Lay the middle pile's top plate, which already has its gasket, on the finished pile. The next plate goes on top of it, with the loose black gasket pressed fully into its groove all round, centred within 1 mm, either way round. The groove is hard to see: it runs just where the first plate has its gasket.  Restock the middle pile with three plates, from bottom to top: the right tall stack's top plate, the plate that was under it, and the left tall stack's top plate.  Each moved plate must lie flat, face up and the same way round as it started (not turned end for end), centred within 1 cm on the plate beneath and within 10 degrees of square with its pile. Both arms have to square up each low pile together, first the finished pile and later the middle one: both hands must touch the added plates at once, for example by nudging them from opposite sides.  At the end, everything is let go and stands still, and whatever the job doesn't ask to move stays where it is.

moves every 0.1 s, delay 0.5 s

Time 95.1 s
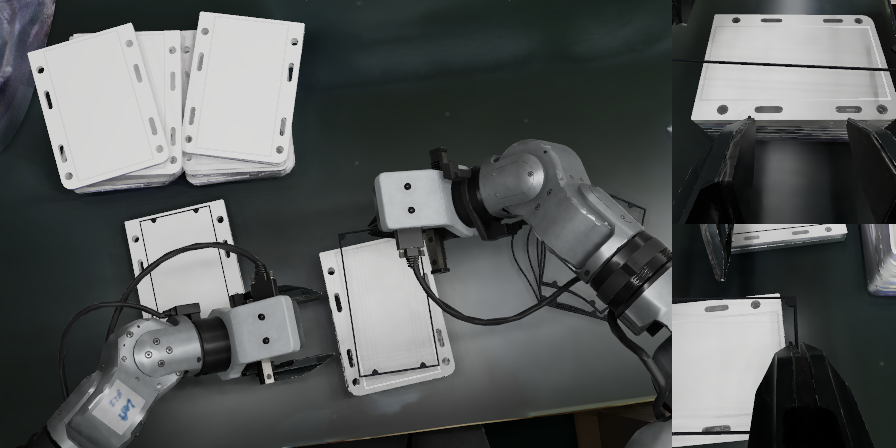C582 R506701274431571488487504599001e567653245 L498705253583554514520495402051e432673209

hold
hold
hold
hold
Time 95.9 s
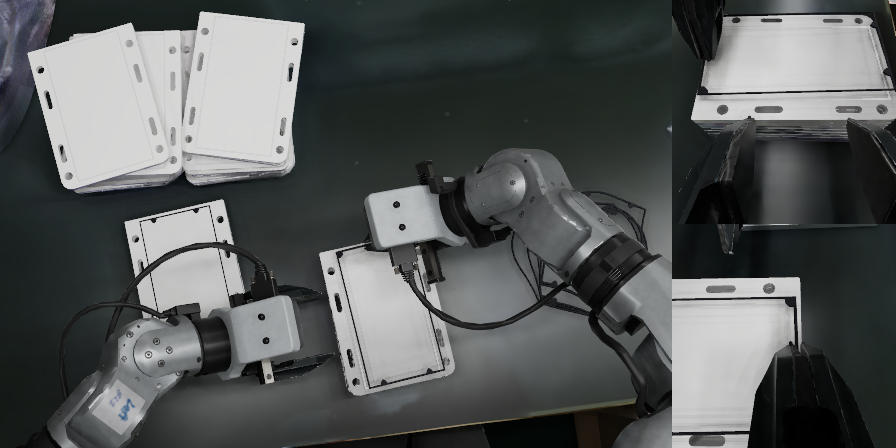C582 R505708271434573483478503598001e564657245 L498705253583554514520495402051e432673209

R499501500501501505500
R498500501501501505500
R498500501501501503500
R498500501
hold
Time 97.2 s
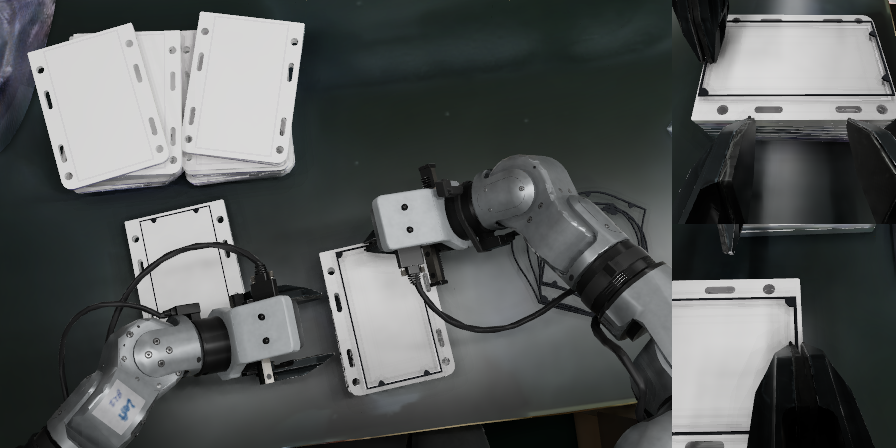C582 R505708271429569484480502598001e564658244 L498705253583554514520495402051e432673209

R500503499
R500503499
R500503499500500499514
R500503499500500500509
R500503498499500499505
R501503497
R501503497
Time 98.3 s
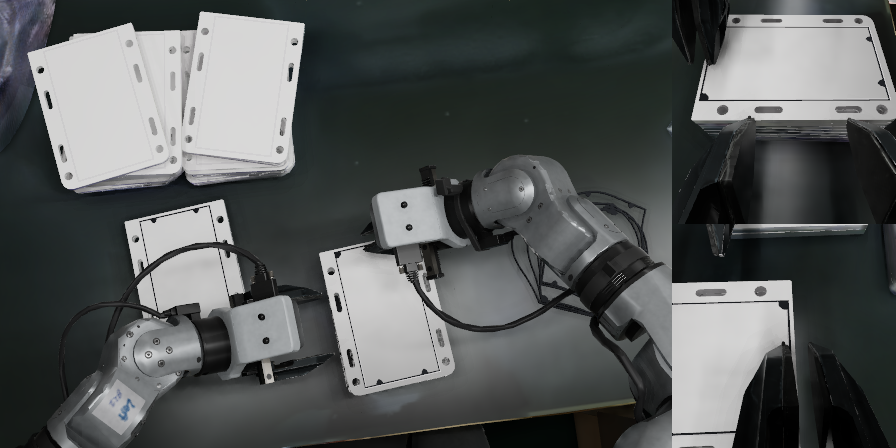C582 R504708272428568486481500598009e564658244 L498705253583554514520495402051e432673209

R501502498
R501502498
R501503498
R501503498
R501502497
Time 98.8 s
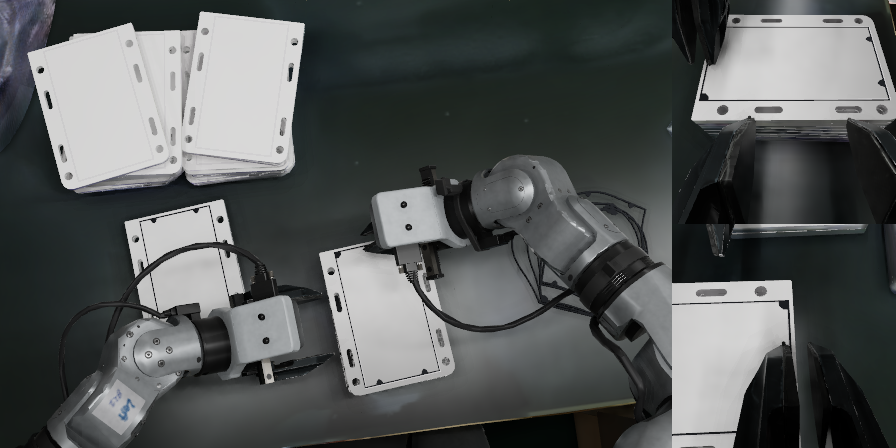C582 R504708272428568486481501598009e564658244 L498705253583554514520495402051e432673209

R501499497 L504501501
R501496497 L508501501
R501496497 L512503502
R501496500 L514505501
R501497502501500501492 L513504501
R501497502501500501492 L508506500
R501499502 L504508500
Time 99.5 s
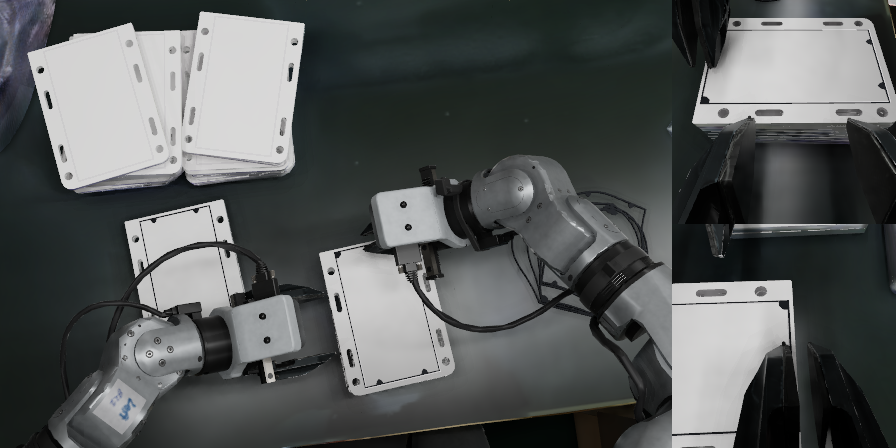C582 R504708271429569486481501598009e564658244 L499705253583553514520496402051e433674209

R502502502 L501509500
R501503502 L500509500
R500504501 L500507499
R500503500 L501505499
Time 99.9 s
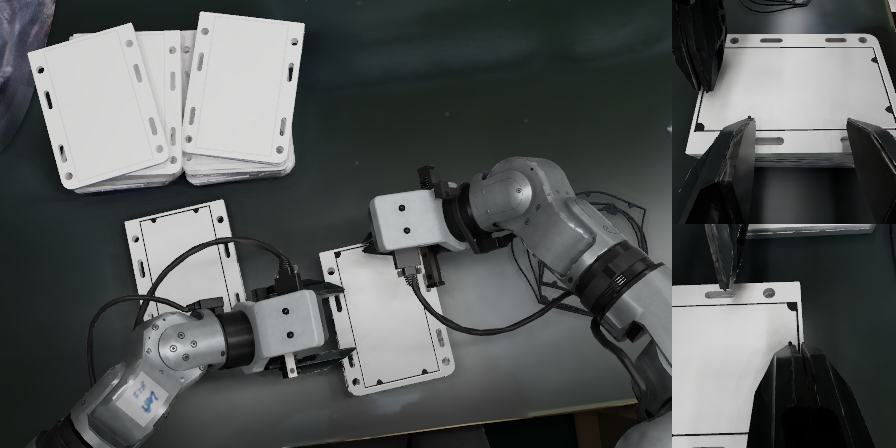C582 R504708270429569484480502598001e565658244 L504705254584553514519496402051e435676212

R500503499 L501504498
R500497499 L501497498
R500492499 L501491498
R505492495500500496500 L494491497498500505500
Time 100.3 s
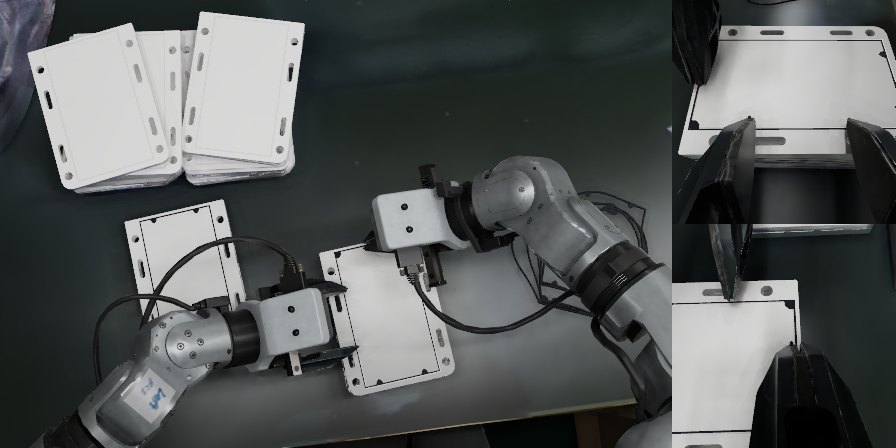C582 R505708271429568485480502598000e565658244 L504707254583554514520496402051e436677212

R510493495501500494500 L488493498498500509500
R522495485502500489500 L484496496497500511500
R533496476502500485500 L483496495497500512500
R541496470502500482500 L489498496497500508500
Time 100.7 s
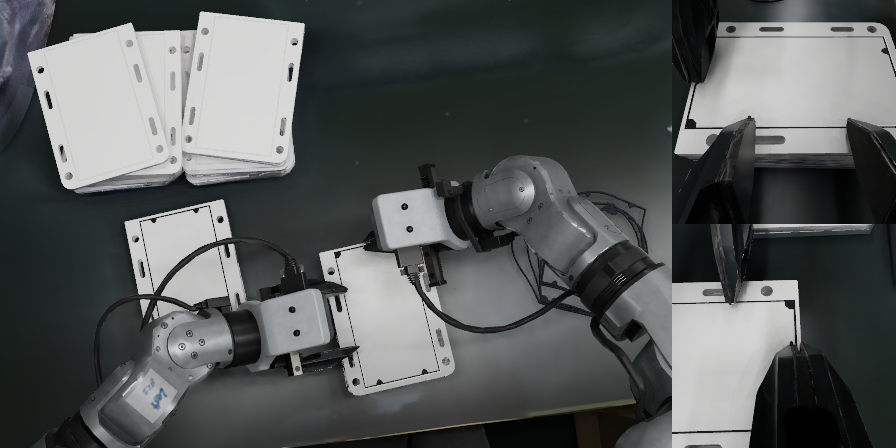C582 R505708271429568484480502598000e565658244 L504708254583554514520496402051e436676212

R537497466501499483500 L496499497498500503500
R527499474501499486500
R518500482501499489500e509491487
R509501491501499494500e504499494
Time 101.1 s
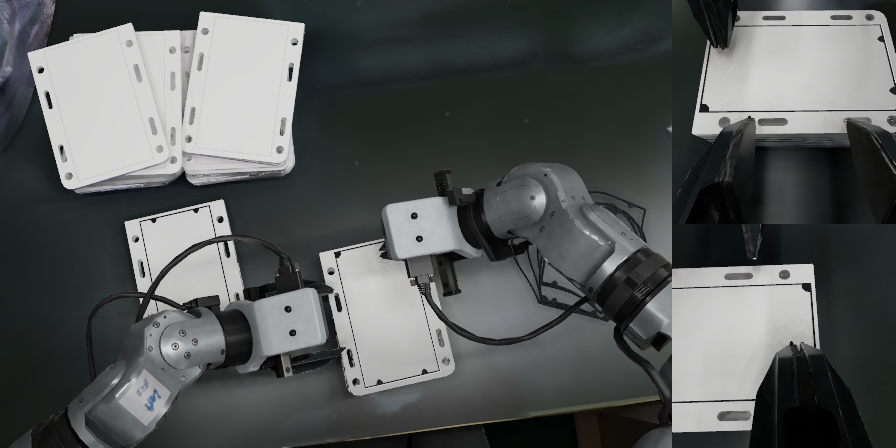C582 R511706268436575486481502598000e569654242 L500706254577563514520496402051e434674214

R506500499502500497500
R503499503
R503500502
R503500502
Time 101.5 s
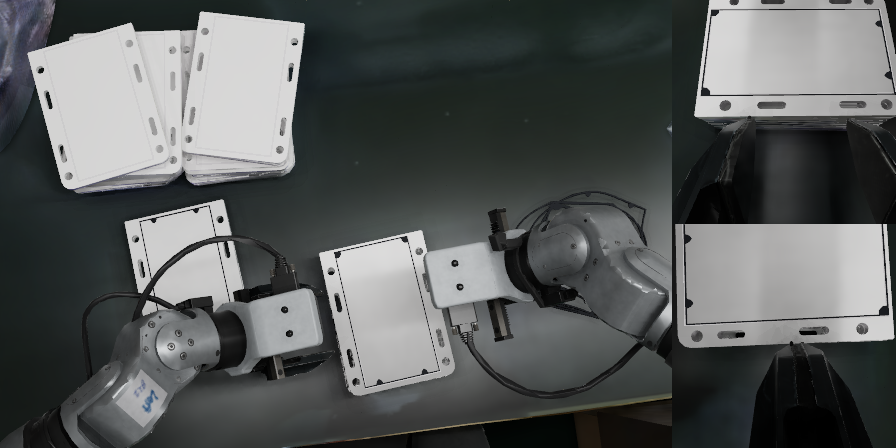C582 R523705259449585487482504598000e577645235 L498705253573567512520496402051e433672215

R503500502
R502500501
hold
hold
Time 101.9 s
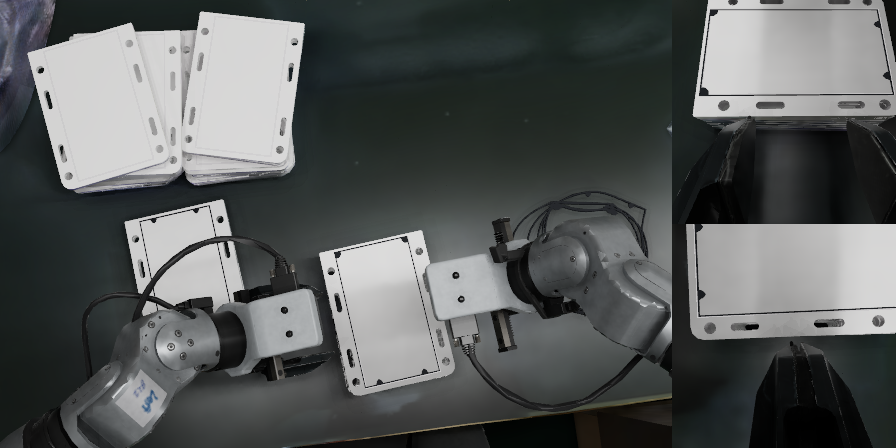C582 R525705257453588488482504598000e578645234 L498705253574567512520495402051e433672215

hold
hold
R500505500 L500505500
R499511500 L500510500
R499513501 L500514500
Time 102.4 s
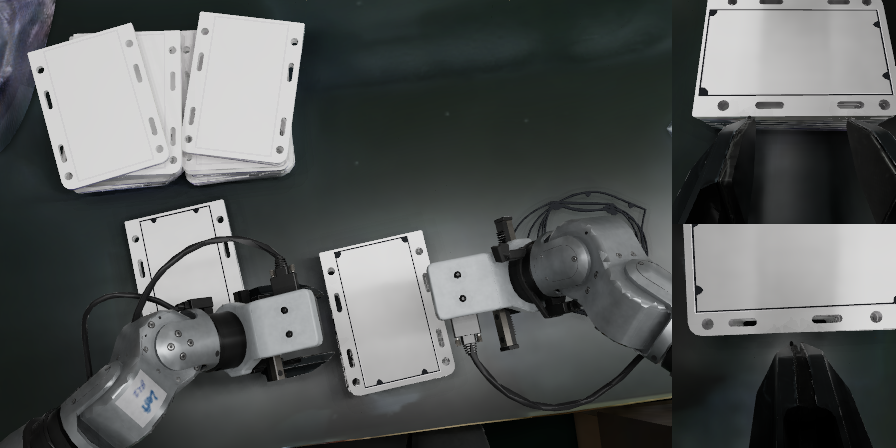C582 R525705258454588489482503598000e578645234 L498705253574567512520495402051e433673215

R499514500 L500515501
R500510500 L500511501
R500507500 L500507501
R498504499 L501504501
R496503498 L503503502
R493502497499499501500 L505502501
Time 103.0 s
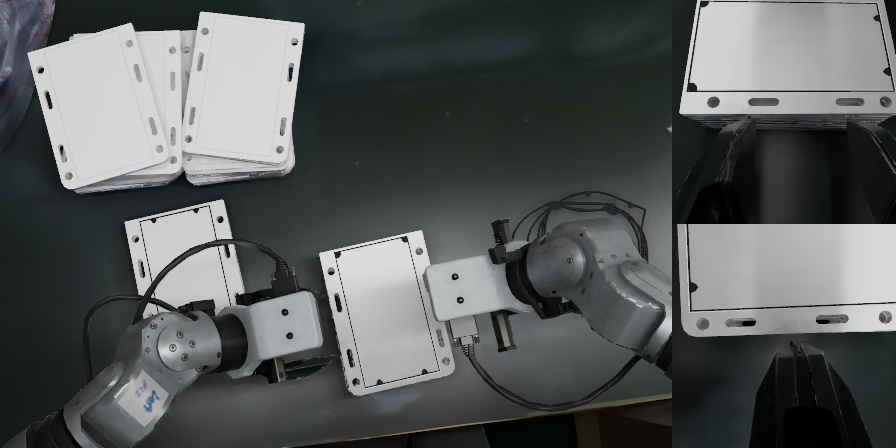C582 R525708257454588488482503598000e578646234 L498708252574566511520494402051e433673214

R490502496499498502500 L506502502501501500500
R489501496499498502500 L506502501
R490500496499498503500 L506501500502502498500
R488496496499497503500 L503496500
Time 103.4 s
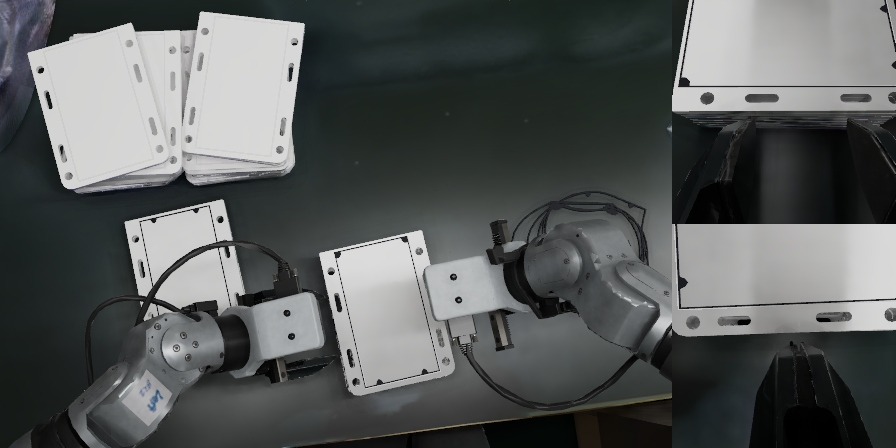C582 R525710258454588489482503598000e578648234 L499710252575566511520494402051e434674214

R486491497500497503500 L500491500
R475487500500497503500 L490487503
R465485502499497503500 L479484505
R452489505499498503500 L466487509501500498500
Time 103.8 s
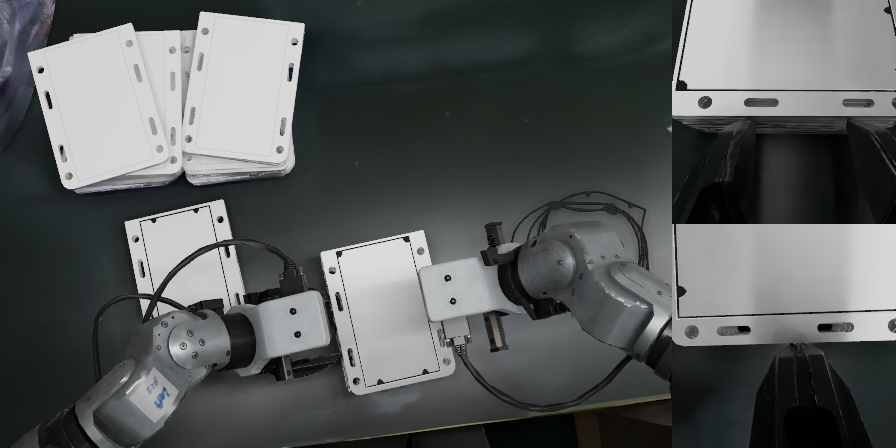C582 R524711257454588488482504598000e577648235 L500710252574566511520494402050e434674215

R446493507499499503500 L460489511501501497500
R443498509 L456493514501501496500
R444501509 L456494515503502495500
R451504509e458517520 L462496514503502495500
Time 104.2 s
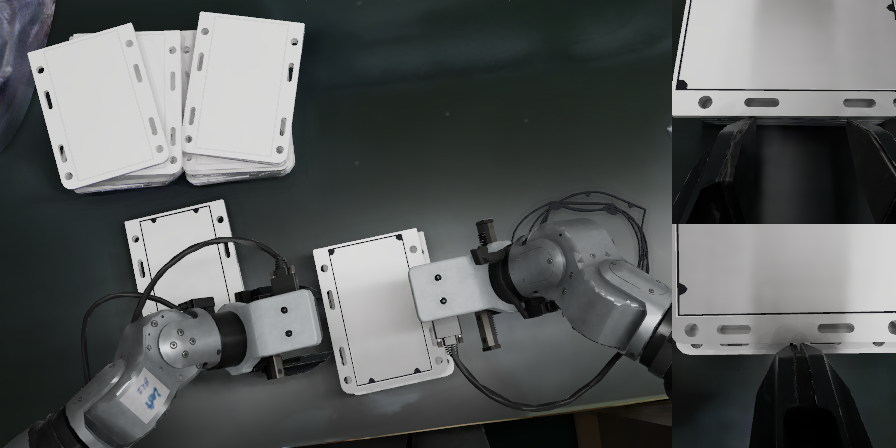C582 R521709258455588488480503598000e575649237 L496709253573567512520495402050e433672213

R457503507e462515515 L468497513503502496500
R468501506 L480496511504502496500
R473497503501497503500 L487496508503502497500e502505500
R482495501501497503500 L495495506503501497500e503505500
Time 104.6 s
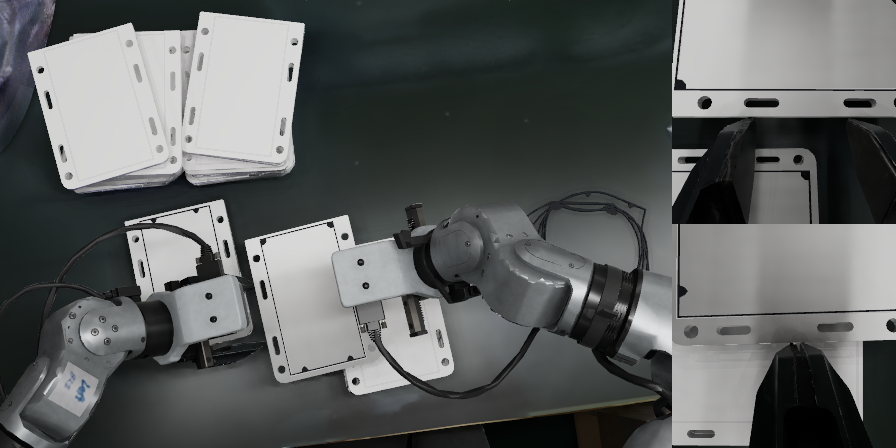C582 R504707261454588488480502598000e565653246 L479709256572568512522493403050e427666209

R487494500501496503500 L499496504503501498500
R488493497501496503500 L501496502503501499500
R488494497501496503500 L502497502
R489494497501496503500 L502497502
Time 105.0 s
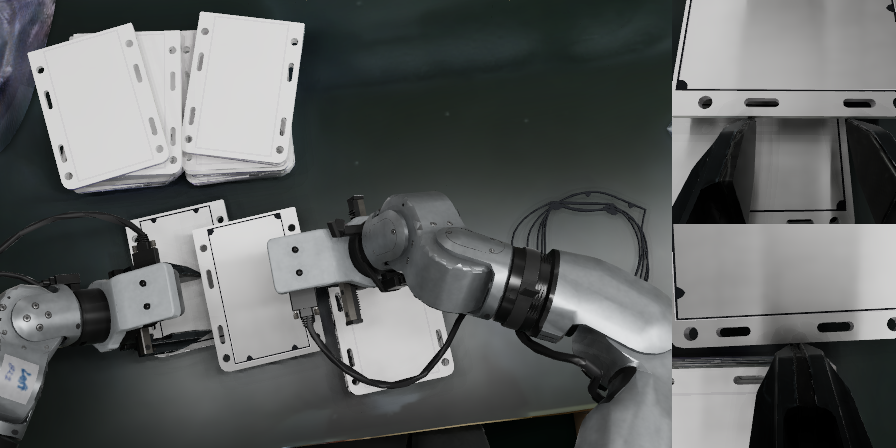C582 R492710263455588488482504598000e553658250 L467710258574566511521493403050e426664208

R489494497501496503500 L502497502
R490495496501496503500 L503497501
R490495497501497503500 L503497501
R487495497501496503500 L499497502
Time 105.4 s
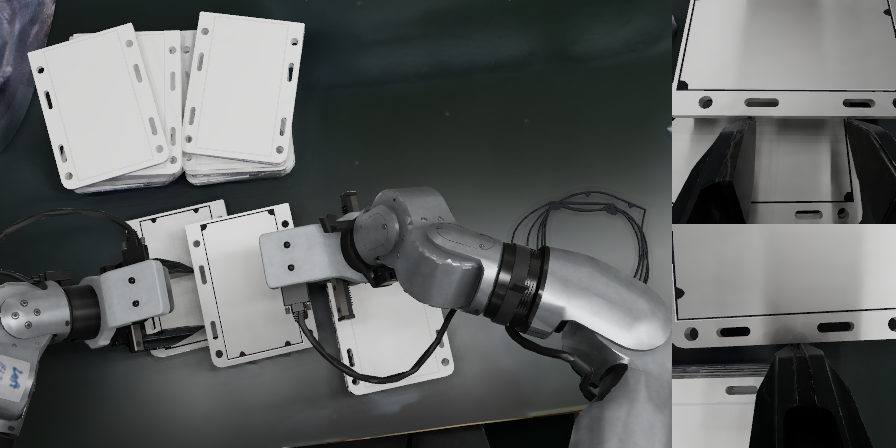C582 R491710264455588488483504598000e552658251 L466709259575565512521494402050e427665208

R483496497501496503500 L496498502
R470498500501496503500 L483500505
R460500503501497503500 L472501508
R454506505500497503500 L466507510
R455511506501497503500 L465512511503501499500
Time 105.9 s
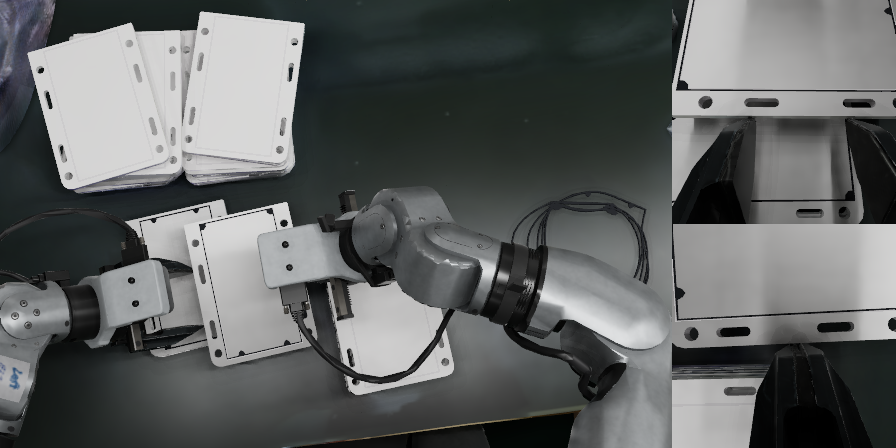C582 R490710264455589488482504598000e551658251 L466709259574566513522494403050e427665208

R466513503501497503500 L475515508
R475511500501496503500 L486515505
R484507497500496503500 L495512502
R488504496500496503500 L499509501
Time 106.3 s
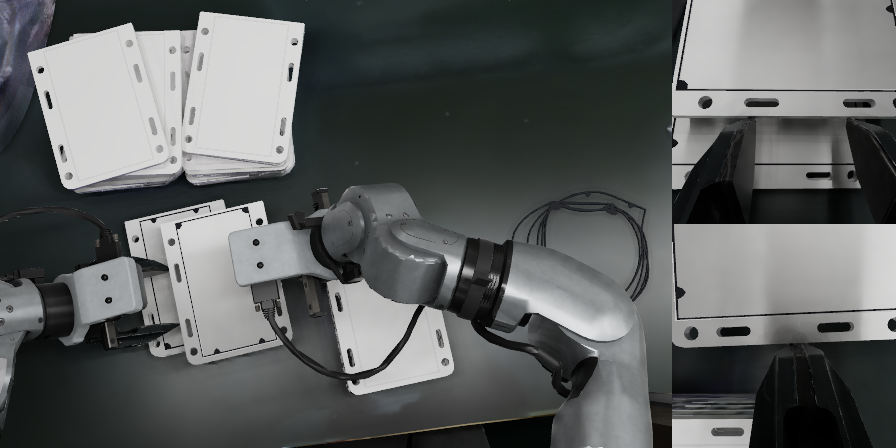C582 R484711265455589488482504598000e545659252 L460710260574566512522494403050e427665208

R492502496501497502500 L499505499500501500500
R497504498501498500500 L498504499499500501500
R501502498 L495502499
R505501500501499498500 L493501499
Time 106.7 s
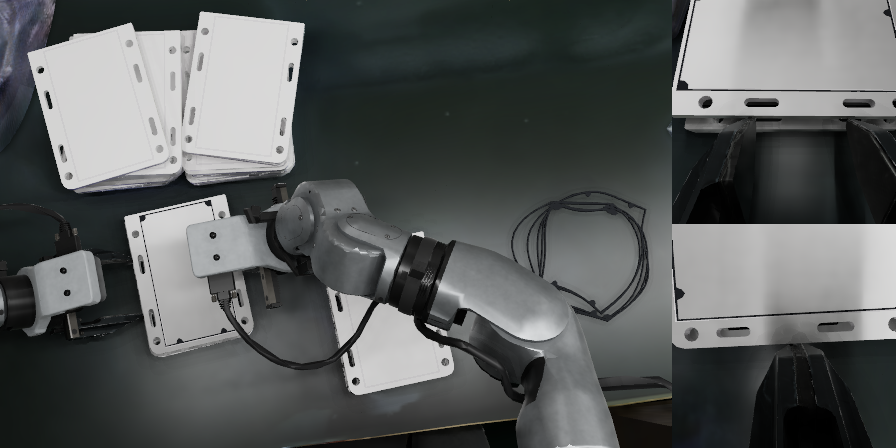C582 R474716268455589489482503598000e534661252 L450716262574565514522496403050e429668214

R504502499 L493503499e498494505
R505504500 L494504499e498494505
R500504499 L498503500
R497504498500499499500 L502502501
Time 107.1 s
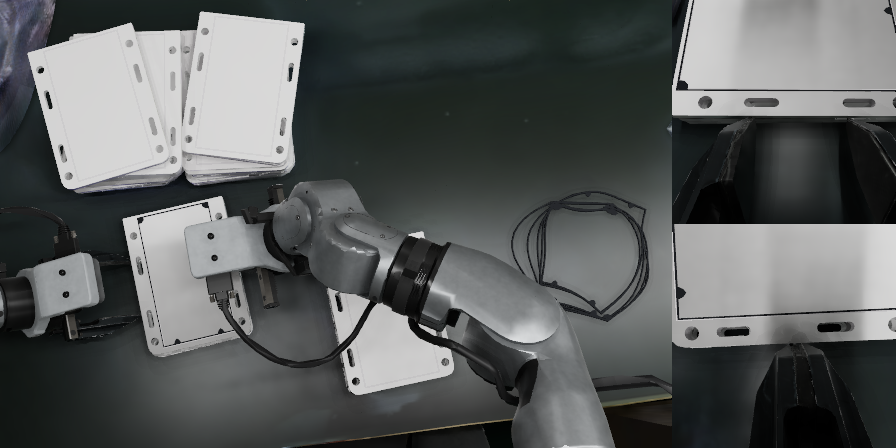C582 R473718267454588488481503598000e533661251 L449717262574566514522496403050e430669215

R496503499 L502500503
R495502498500499501500 L501500502
R496502498 L501500502
R496502498
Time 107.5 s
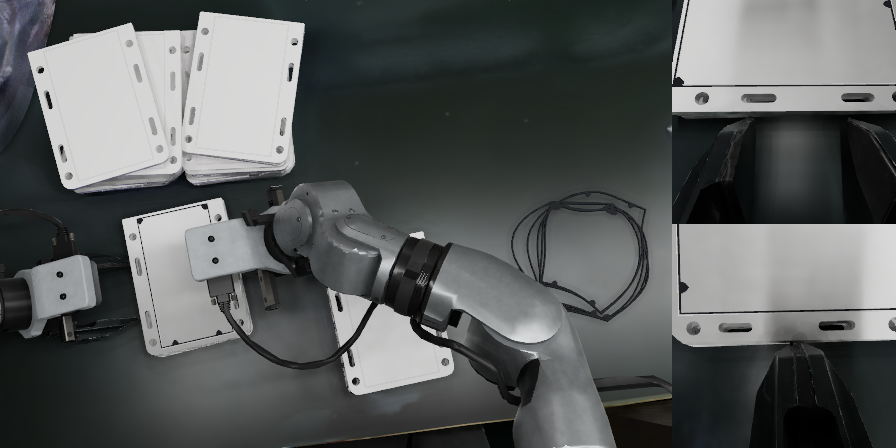C582 R473718267454588488480503598000e533661251 L448718262574566512520496402050e430668216

R496502498
R496502498
R496502498
R496502498
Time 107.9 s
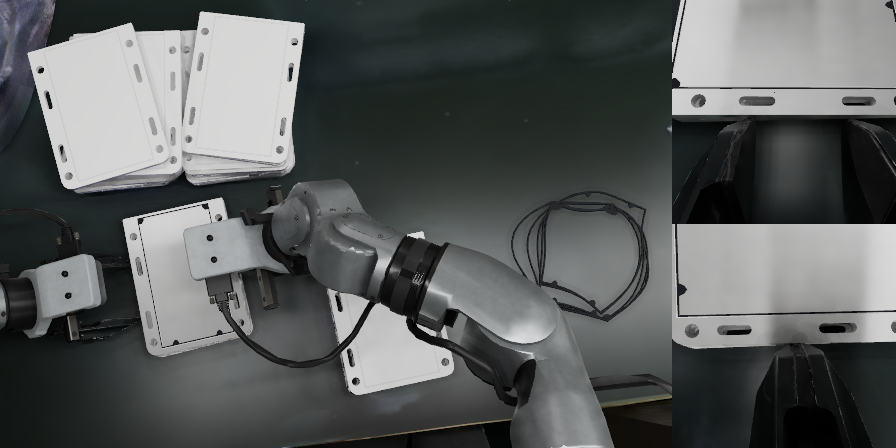C582 R473718267454588487480504598000e532661251 L449719262574566512521495402050e430668216

R496502498
R496502498
R499502499501499499500 L498500501
R502502500502500498500 L497500501
R504502501 L495500500
R505502501 L493499501
R505497500 L492494501
R505492500 L493489502
R504486499 L495483502
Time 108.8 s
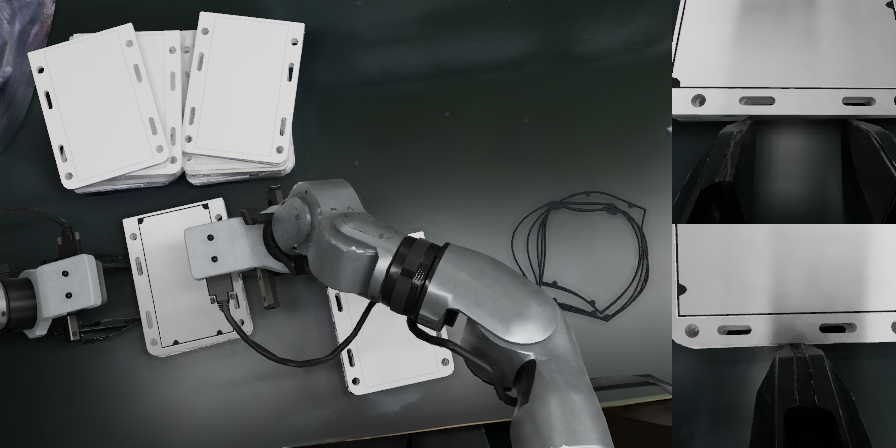C582 R473718267454588487480504598000e532661251 L449719262574566512521495402050e430668216

R501481500 L496480501
R501485500503499501514 L498480504502500504500
R502491501507498501506 L499480507506501507500e488479494
R506492506519496503505 L505474516514504515508e487471494
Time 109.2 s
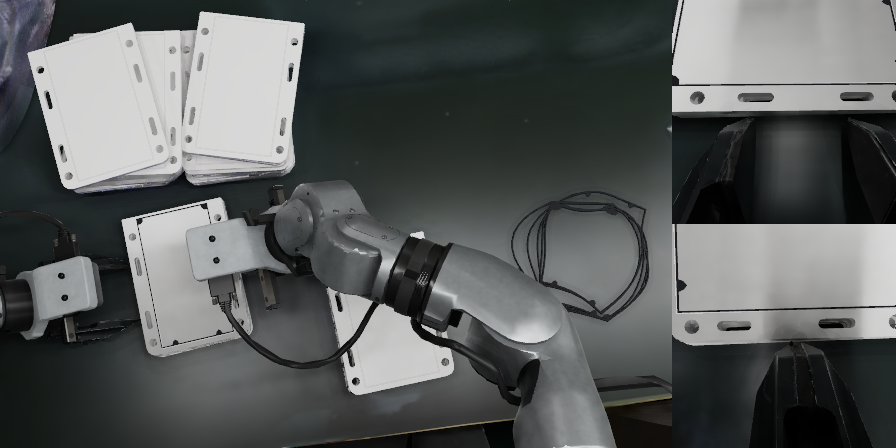C582 R474718267454588488480503598000e533661251 L448719261574566512520495402050e430668216

R508490509528493505500 L511470521519507521508
R512485513536490506506 L520472529523510526511
R511480515539489507505 L521477535524511529507
R512476517540488508508 L521484541526510530511
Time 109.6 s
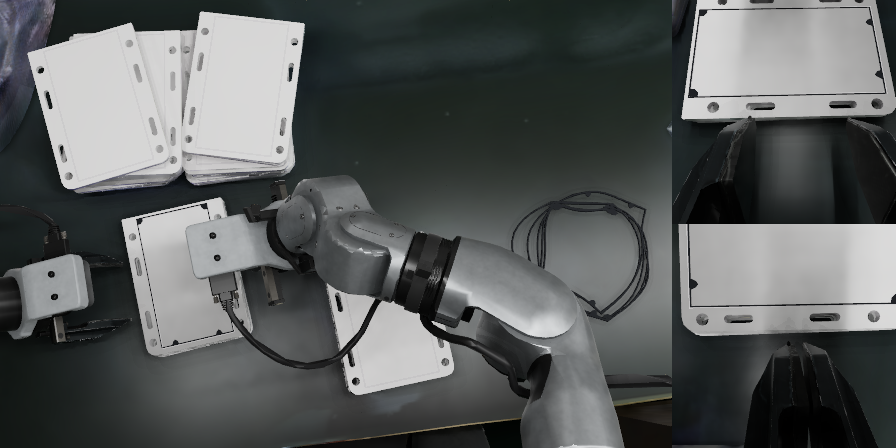C582 R475713268454588491479499598005e536659253 L447712262573568512519498402050e426663213

R512475517540488508506 L518492544527509531508
R512474518540488508508e530501484 L517500545526508530508
R513474519540489507506e526501484 L516505546525508529505
R510474520539488507507 L508507538516504520500
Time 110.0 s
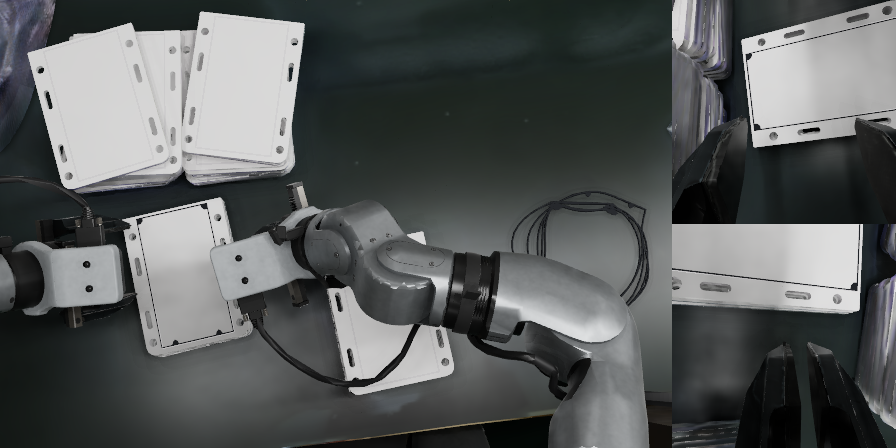C582 R479710273448584515474467591009e546660251 L452702270556580522506523403062e423655214

R508473522539489507505 L502507530509500512500
R505482519526492504500 L494505518503497506500
R505487517515496502500 L494501511502497503500
R503493511506498500500 L493497507502498502500
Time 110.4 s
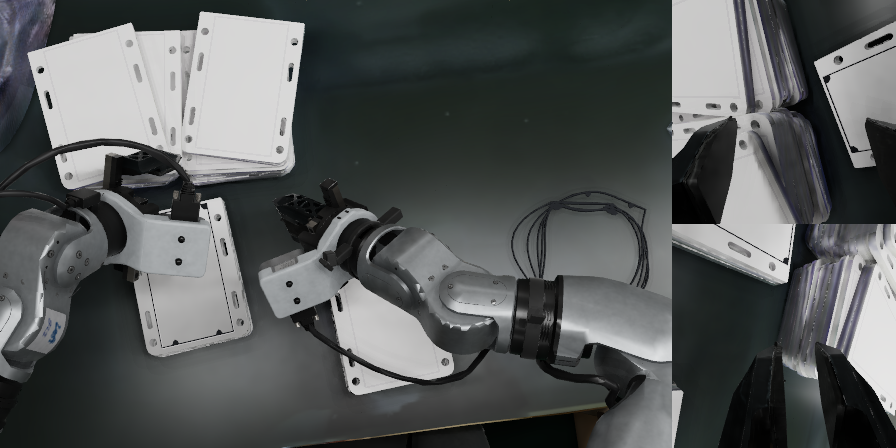C582 R485703281436563543471428563018e558659248 L461699286533585540479548415073e427657222

R503496507503500500500 L495495507503498501500
R502498505 L495495506503498501500
R502498504 L495495506503498501500
R502498504 L496496505
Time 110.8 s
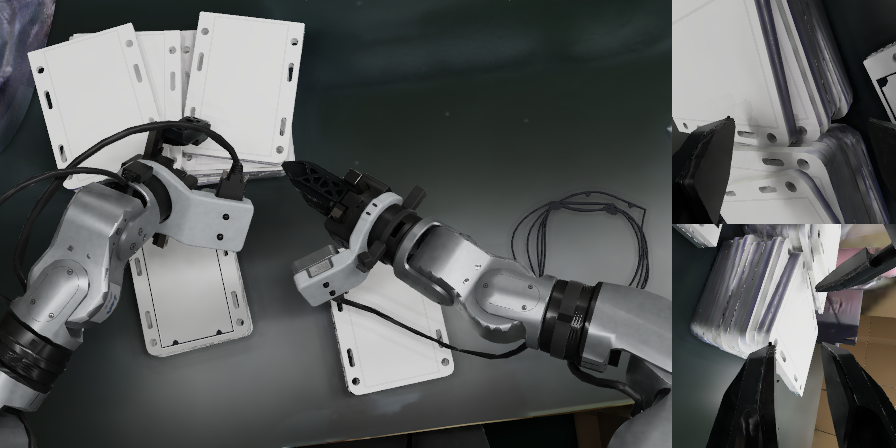C582 R486695289425537555474407527024e563659245 L464703293524585546469552420075e431660229

R502498503 L497496504
R502498503 L497498503
R501498502 L498499501
R501499502
